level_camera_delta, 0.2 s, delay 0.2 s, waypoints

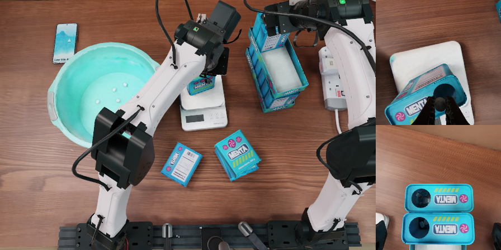R 222 663 491, -17 80 57, 96 1 28, 88. L 38 747 401, 6 94 33, 99 -2 -13, 8. Camera 903, -2 95 30, 100 2 0

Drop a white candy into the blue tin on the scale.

R500500500501500499501 L505500498501502501492
